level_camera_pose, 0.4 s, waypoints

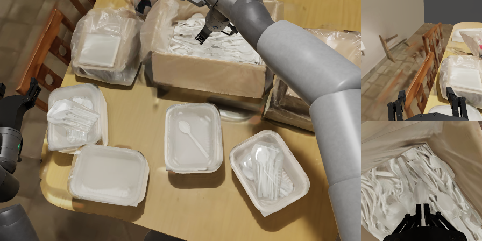R -4 830 543, -22 93 29, 63 -9 77, 5. L -453 680 333, -14 26 96, 99 0 14, 72. Camera 916, -8 94 32, 100 9 0
R499707386478593529563491577005 L387670333486526596599500514072

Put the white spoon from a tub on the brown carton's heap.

R499709386478593529563491577000
